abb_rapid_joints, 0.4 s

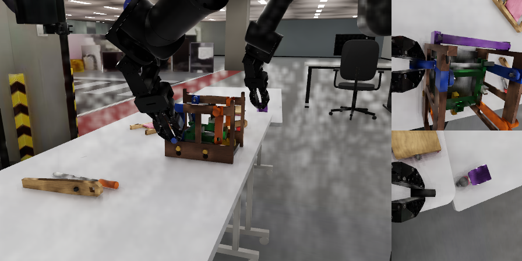R joints -90 -58 142 -99 153 -60 -30, 293 -557 54, -13 -48 -87, -96 27 0, 15. L joints -62 26 -85 -64 25 24 -60, 464 56 73, -20 -49 -85, -98 3 21, 16. Camera 174 842 318, 27 -92 -27, -96 -28 0
T_ROB_R: MoveAbsJ [-90.5,-58.5,142.2,-99.2,152.8,-60.0,-29.6], vmax, fine, tool0;
T_ROB_R: g_MoveTo 15.3;
T_ROB_L: MoveAbsJ [-62.2,26.1,-84.7,-63.8,25.1,24.4,-60.0], vmax, fine, tool0;
T_ROB_L: g_MoveTo 16.0;

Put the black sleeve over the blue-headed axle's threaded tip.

T_ROB_R: MoveAbsJ [-90.3,-57.7,137.2,-96.7,146.4,-62.4,-31.7], vmax, fine, tool0;
T_ROB_R: g_MoveTo 0.0;
T_ROB_L: g_MoveTo 0.0;
